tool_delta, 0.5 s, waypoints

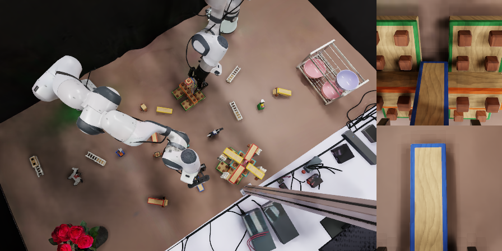R 35 1304 2, 11 97 -23, -91 0 -42, 65. L 22 1221 526, -40 87 -29, 59 0 -81, 66. Camera 1329, 0 97 23, 100 0 0

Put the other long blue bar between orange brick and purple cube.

R500501500500500501496 L500500500500500499496
